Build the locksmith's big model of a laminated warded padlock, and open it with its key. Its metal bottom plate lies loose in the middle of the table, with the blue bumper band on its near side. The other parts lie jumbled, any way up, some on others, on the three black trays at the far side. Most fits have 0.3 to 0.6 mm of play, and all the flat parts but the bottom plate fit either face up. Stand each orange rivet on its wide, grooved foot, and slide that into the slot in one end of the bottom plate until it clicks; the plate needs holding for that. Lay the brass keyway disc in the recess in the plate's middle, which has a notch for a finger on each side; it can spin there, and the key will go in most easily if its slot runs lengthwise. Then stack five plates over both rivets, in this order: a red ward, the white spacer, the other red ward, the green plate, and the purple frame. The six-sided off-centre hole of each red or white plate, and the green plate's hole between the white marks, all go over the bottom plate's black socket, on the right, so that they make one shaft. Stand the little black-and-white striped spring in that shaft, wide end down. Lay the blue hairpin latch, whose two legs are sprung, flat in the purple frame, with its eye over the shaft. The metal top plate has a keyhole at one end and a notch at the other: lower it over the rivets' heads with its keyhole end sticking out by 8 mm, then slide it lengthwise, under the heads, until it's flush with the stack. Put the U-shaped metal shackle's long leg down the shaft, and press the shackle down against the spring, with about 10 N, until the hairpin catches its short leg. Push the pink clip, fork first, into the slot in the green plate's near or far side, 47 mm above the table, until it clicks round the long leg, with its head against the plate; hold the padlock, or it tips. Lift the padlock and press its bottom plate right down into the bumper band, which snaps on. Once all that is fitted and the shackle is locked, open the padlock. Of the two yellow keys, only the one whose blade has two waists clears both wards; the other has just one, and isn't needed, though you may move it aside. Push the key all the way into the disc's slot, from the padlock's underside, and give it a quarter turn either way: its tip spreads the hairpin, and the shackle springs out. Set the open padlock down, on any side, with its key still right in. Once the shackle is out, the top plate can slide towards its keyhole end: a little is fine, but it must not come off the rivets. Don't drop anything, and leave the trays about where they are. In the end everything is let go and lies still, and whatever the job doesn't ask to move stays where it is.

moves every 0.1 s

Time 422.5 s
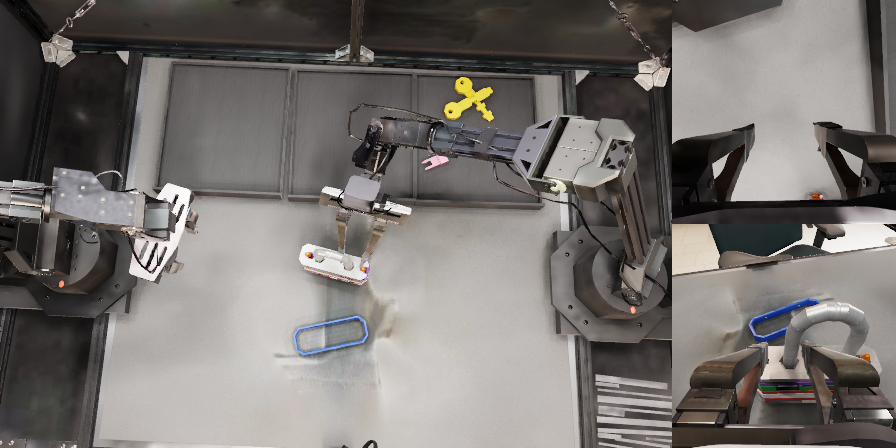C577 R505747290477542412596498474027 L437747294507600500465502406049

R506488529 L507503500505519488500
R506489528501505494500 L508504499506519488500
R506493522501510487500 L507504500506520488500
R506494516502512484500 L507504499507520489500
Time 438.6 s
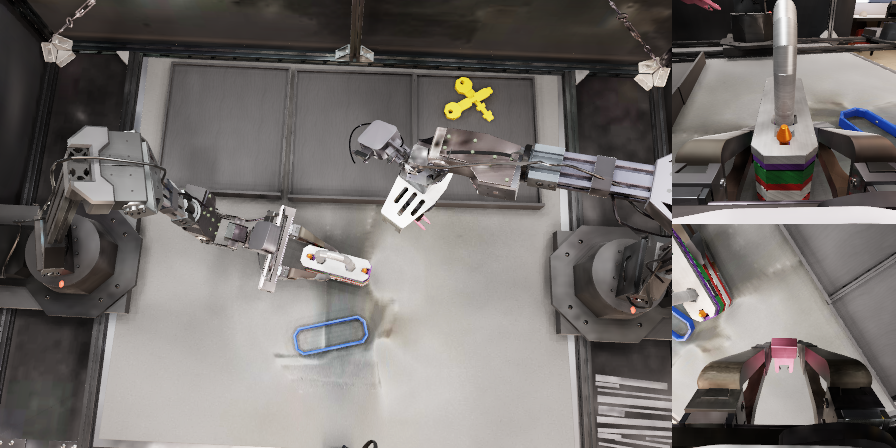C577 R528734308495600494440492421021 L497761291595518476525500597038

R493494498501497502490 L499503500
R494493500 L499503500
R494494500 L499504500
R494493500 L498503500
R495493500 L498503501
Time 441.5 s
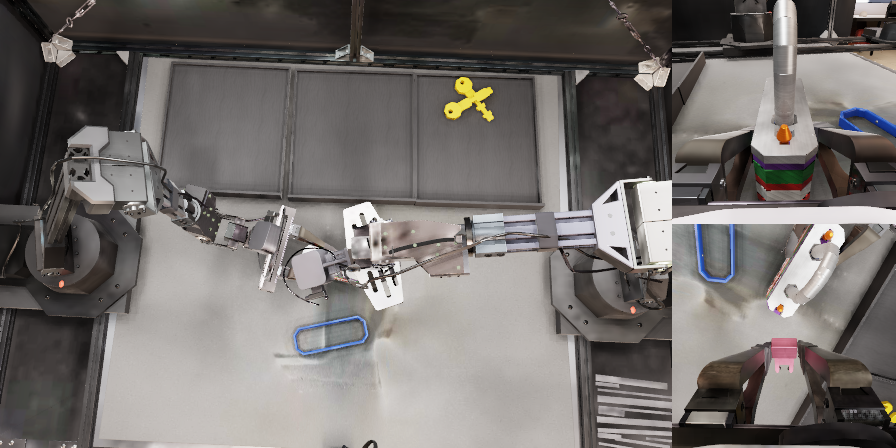C577 R512732286500600509535509407021 L497761291595518476525500597038

R489504482505478496490 L498503500
R489505481505478495490 L498503500
R488505481505479495490 L498503500
R488504480505479496490 L498503500
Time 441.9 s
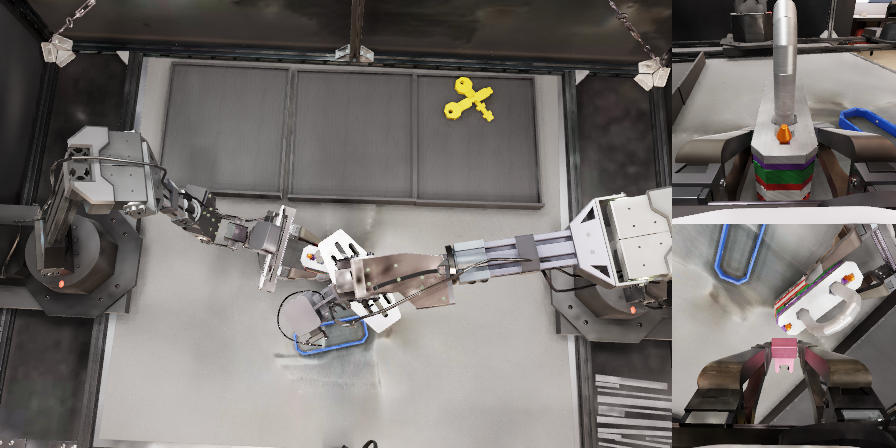C577 R507732280501599515560512421021 L497761291595518476525500597038

R488504480505478496490 L498503500
R488505480505478495490 L498503500
R489508481506479495490 L499503500
R489512483506480494490 L498503500
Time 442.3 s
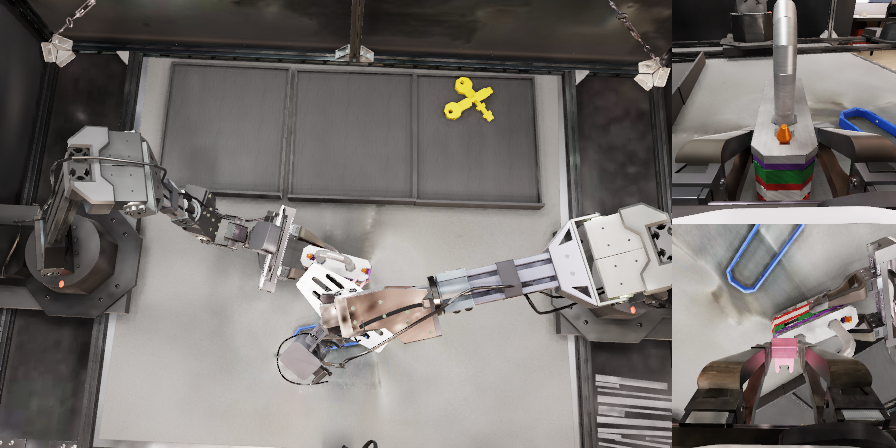C577 R502733273500598521580513442021 L497761291595518476525500597038

R490516483506479493490 L498503500
R492521487507480490490 L499503500
R495524491507481489490 L499503500
R498531495507484489490 L498503500
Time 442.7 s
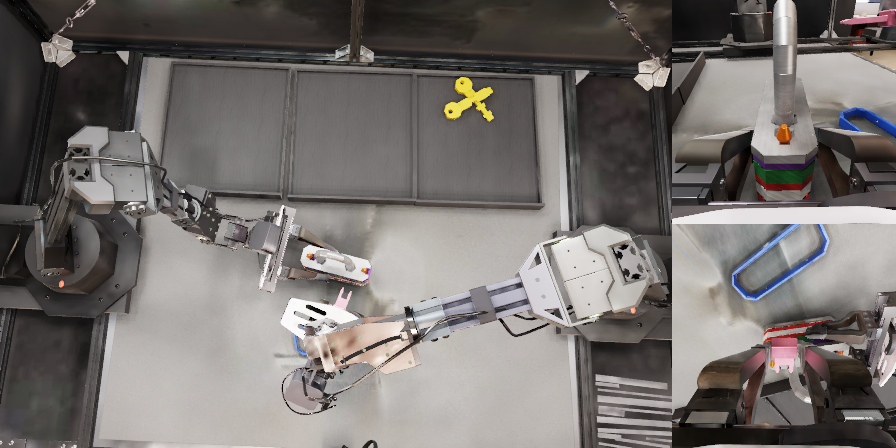C577 R499740268504596528593506465021 L497761291595518476525500597038

R499534499506487491490 L499503500
R501526500504492493490 L498504500
R501522504502496496490 L499502501
R502521506 L499503500
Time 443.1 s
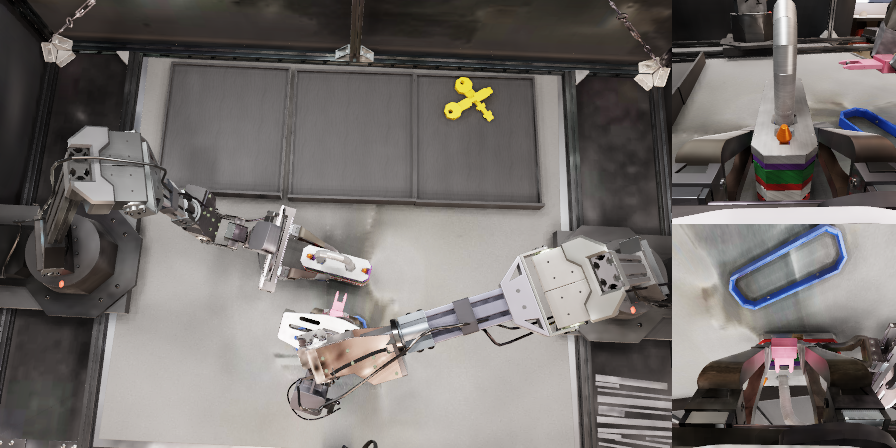C577 R498748267506595532597502475021 L497761291595518476525500597038

R503521507 L499503501
R505521508 L498503500
R505518508 L498503500
R505516509 L498503500
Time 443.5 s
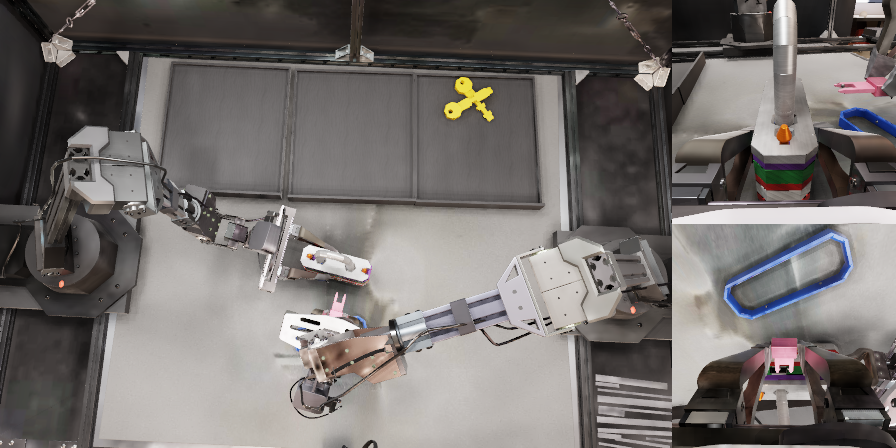C577 R498753268506595532597502476021 L497761291595518476525500597038

R505514509 L498503500
R505513509 L499503500
R505514509 L499503500
R505514507 L498504500
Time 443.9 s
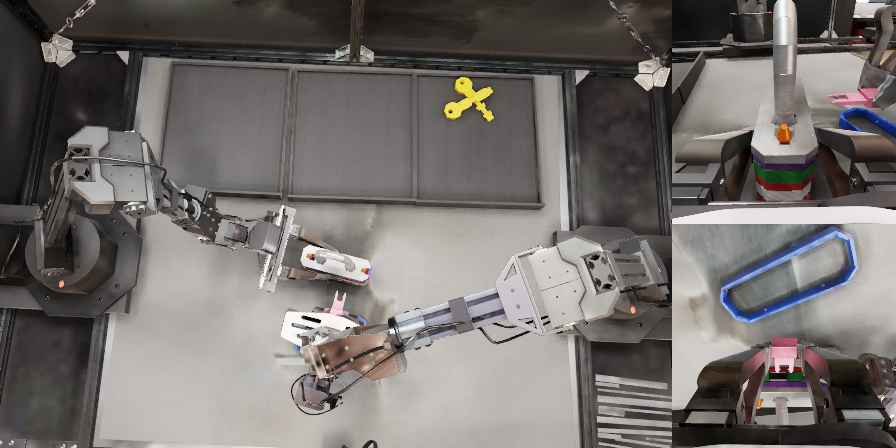C577 R498756269506595532597502476021 L497761291595518476525500597038

R505511508 L498503501
R505508507501502498490 L498503500
R505506507501502498490 L498503500
R505506506 L499503500
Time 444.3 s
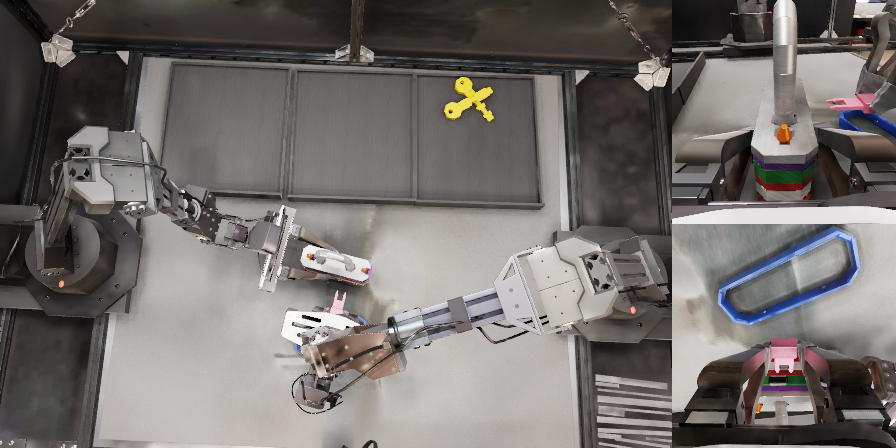C577 R499757269506595532597502476021 L497761291595518476525500597038

R505504506 L499503500
R504504505 L498503500
R502503503 L498502500
R501502501 L498503500
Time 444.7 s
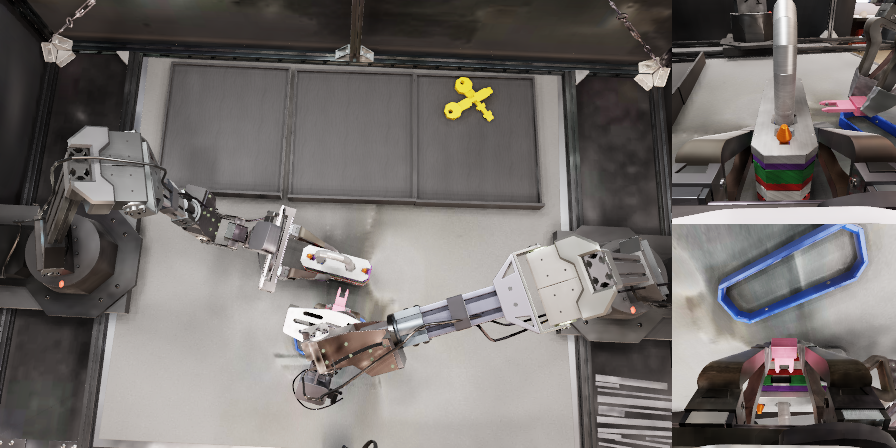C577 R499758270507594532597501475021 L497761291595518476525500597038

L499503500
L498504500
L498502500
L498503500
L498503500
L498503501
R503501504503500500490 L498503500
R505501508505500499490 L499503500
R504500508504499499490 L498503500
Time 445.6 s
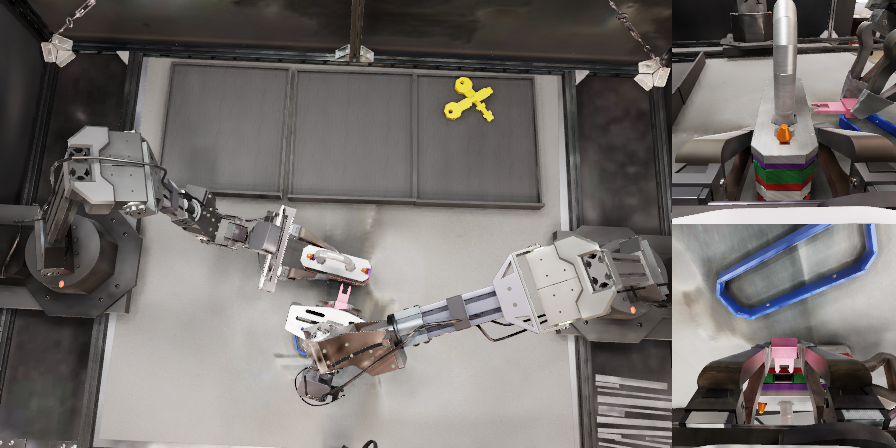C577 R501759272509593535597501475021 L497761291595518476525500597038

R502498506 L498503500
R501497503 L498503500
R500496503 L498503500
R500495504 L498503500
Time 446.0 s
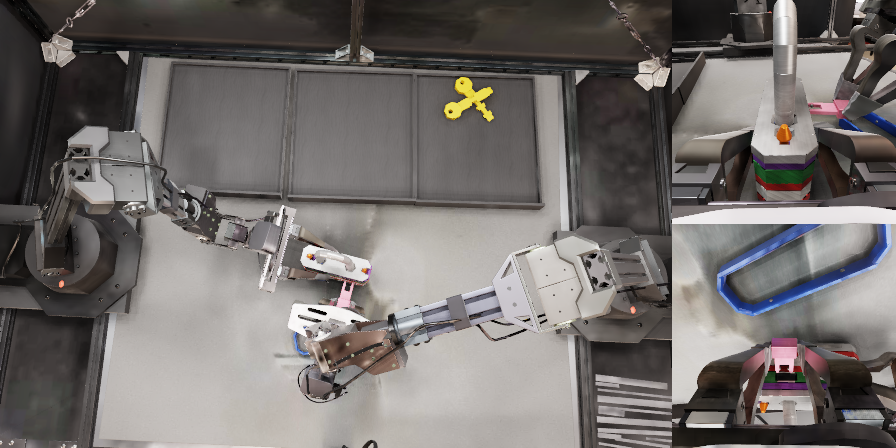C577 R502760274510592537597499475021 L497761291595518476525500597038

R500496503 L498503500
R499495503 L498503500
R499495503 L498503501
R497494504 L499503500
